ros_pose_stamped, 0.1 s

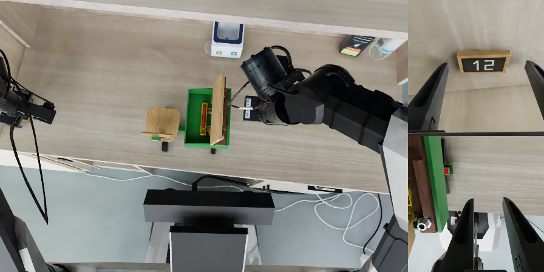R 355 -128 226, 28 3 -96, -4 -100 -4, 27. L 404 537 16, 6 25 -97, -97 25 1, 74. Camera 152 -2 830, 23 0 -97, 2 -100 0
right_pose: {position: {x: 0.3549, y: -0.1276, z: 0.2256}, orientation: {x: -0.990, y: 0.021, z: -0.141, w: 0.017}}
right_gripper: {position: 0.0270}
left_pose: {position: {x: 0.4040, y: 0.5370, z: 0.0162}, orientation: {x: -0.609, y: 0.783, z: 0.082, w: 0.100}}
left_gripper: {position: 0.0739}

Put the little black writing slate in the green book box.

right_pose: {position: {x: 0.3550, y: -0.1274, z: 0.2257}, orientation: {x: -0.990, y: 0.021, z: -0.141, w: 0.018}}
right_gripper: {position: 0.0273}
left_pose: {position: {x: 0.4060, y: 0.5378, z: 0.0122}, orientation: {x: -0.608, y: 0.783, z: 0.079, w: 0.107}}
left_gripper: {position: 0.0740}
